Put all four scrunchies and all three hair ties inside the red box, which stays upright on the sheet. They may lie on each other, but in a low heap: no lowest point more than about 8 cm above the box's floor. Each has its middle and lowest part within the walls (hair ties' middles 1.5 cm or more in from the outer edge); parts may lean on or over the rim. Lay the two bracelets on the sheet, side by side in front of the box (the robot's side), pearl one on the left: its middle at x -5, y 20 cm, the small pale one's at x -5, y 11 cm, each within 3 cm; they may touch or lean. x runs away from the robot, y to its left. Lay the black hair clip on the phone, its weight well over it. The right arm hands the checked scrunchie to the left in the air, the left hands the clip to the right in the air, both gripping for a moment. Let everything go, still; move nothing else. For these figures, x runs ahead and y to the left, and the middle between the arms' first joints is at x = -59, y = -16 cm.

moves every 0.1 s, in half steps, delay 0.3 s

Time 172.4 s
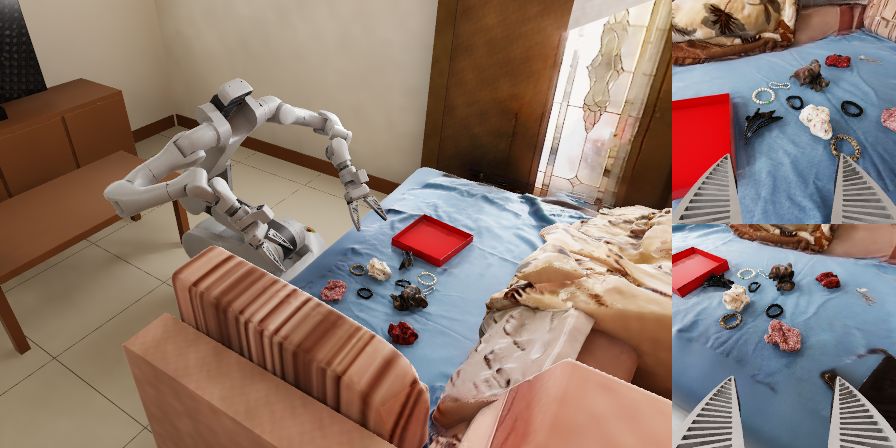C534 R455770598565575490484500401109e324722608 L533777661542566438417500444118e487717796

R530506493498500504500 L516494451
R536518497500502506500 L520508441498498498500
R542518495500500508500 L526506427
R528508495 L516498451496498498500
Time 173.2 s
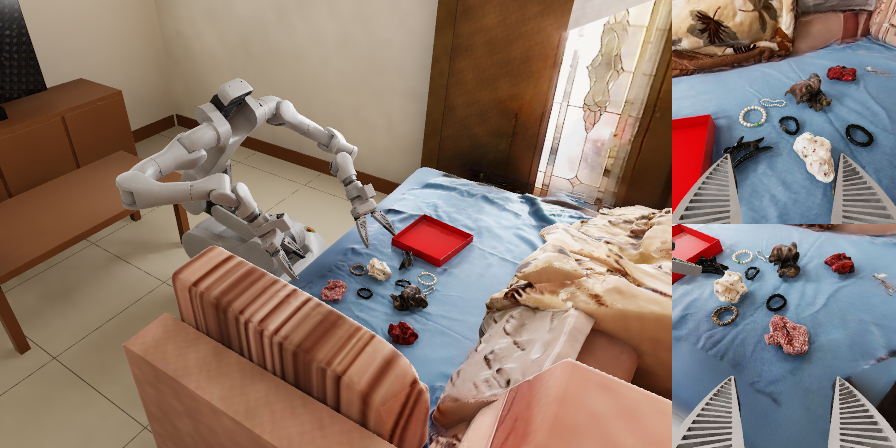C534 R465780599557582492484501401108e337709596 L541780639545563437418501442118e494729775

R574472484496498498500e595576481 L512500452496498498500
R582472487496498500500e608574485 L518508439
R582474491498498500500e602548487 L520508425496498498500
R556474490 L514498452e501510458
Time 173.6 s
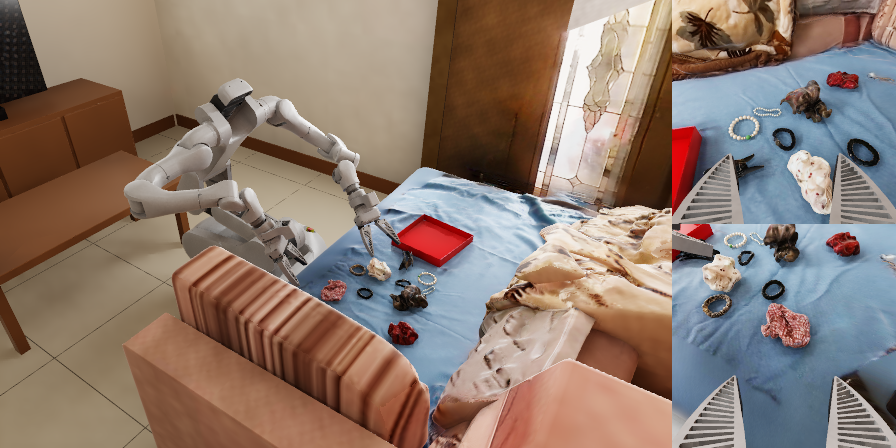C534 R467785598552585492482501402104e345715593 L544782629546562436419500442114e496733765

R544484491500500498500 L512500452
R538504493500500504500 L518508439496500500500
R546508495502498506500e566498490 L520510425
R534496495e540480487 L512500452
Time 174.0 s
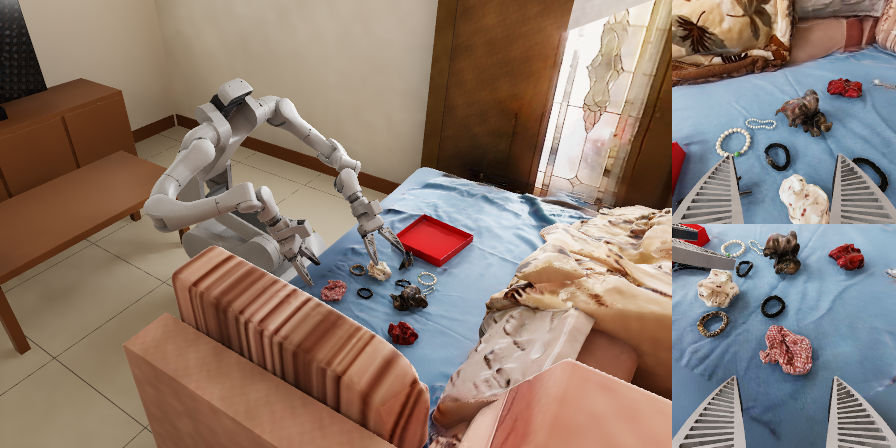C534 R479784596551586491482500402104e361724591 L548784618548560436420501441114e497734755

R535484483498500500500 L514498452496498498500e497500456
R534494485498502502500 L518504445e494500448
R532500493500500504500e542484491 L510506444
R526498497e532474489 L510500452498498498500
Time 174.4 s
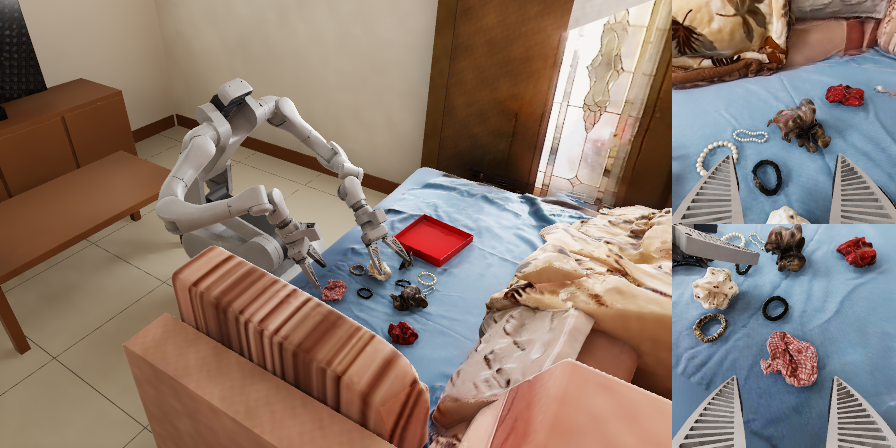C534 R484786595548588493483501401104e370725590 L551786607548559435420500440114e497733745

R526484487 L509498470
R522490487498502500500 L505498474
R516500495e518478491 L507500476
R514498500e512472490 L505498476
